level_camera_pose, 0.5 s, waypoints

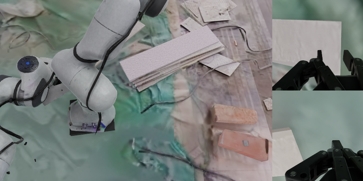R -409 912 446, -11 97 21, -81 3 -59, 1. L 7 893 892, -26 93 -25, 64 35 68, 42. Camera 927, 0 90 43, 100 0 0
R398728361489597521419503441001 L502723473474593475564535568042

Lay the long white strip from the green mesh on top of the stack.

R396730363485597520420500441000 L503725474476594476565534567042
